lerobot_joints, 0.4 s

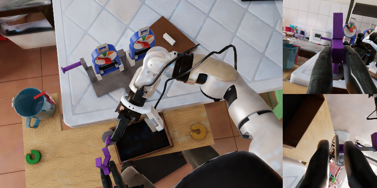R joints -74 -25 50 26 -73 -75 -14, 208 77 110, -39 79 -48, -40 32 86, 17. L joints 13 61 -55 -17 18 -66 71, 149 128 163, 89 -23 39, -32 -93 20, 12. Camera 141 43 680, 21 -13 -97, -54 -84 0
{"right_j1.pos": -73.8, "right_j2.pos": -24.6, "right_j3.pos": 49.9, "right_j4.pos": 26.2, "right_j5.pos": -73.1, "right_j6.pos": -74.5, "right_j7.pos": -13.9, "right_grip.pos": 21, "left_j1.pos": 12.5, "left_j2.pos": 61.0, "left_j3.pos": -54.8, "left_j4.pos": -17.1, "left_j5.pos": 17.6, "left_j6.pos": -65.9, "left_j7.pos": 70.8, "left_grip.pos": 15}

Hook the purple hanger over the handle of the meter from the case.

{"right_j1.pos": -78.2, "right_j2.pos": -32.6, "right_j3.pos": 49.8, "right_j4.pos": 27.4, "right_j5.pos": -81.0, "right_j6.pos": -80.3, "right_j7.pos": -29.3, "right_grip.pos": 22, "left_j1.pos": 12.5, "left_j2.pos": 61.0, "left_j3.pos": -54.8, "left_j4.pos": -17.1, "left_j5.pos": 17.6, "left_j6.pos": -65.9, "left_j7.pos": 70.8, "left_grip.pos": 0}
